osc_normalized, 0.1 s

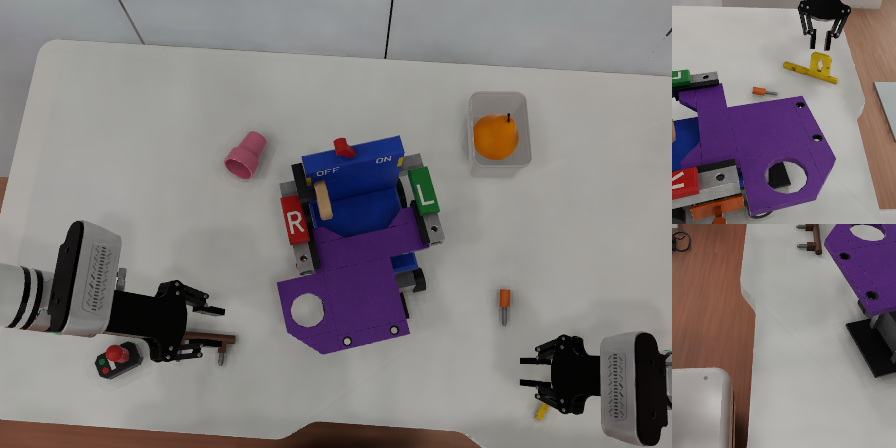R 226 -221 118, 10 53 -84, 100 -5 8, 21. L 265 168 177, -2 -71 -71, -100 3 0, 32. Camera 160 18 920, 30 1 -95, 2 -100 0

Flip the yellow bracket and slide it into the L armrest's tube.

[-0.007, -0.061, 0.000, -0.109, -0.032, 0.289, 0.29, 0.000, 0.000, 0.000, 0.000, 0.000, 0.000, -0.06]
